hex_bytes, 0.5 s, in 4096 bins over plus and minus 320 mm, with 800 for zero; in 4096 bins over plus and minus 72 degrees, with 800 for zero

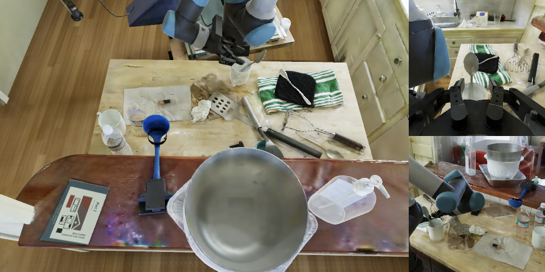R 130 773 728, 86 50 -2, -3 1 -100, 48. Camera 935, 0 89 45, 100 0 0

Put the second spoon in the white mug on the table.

9839E57D476561291CC6F
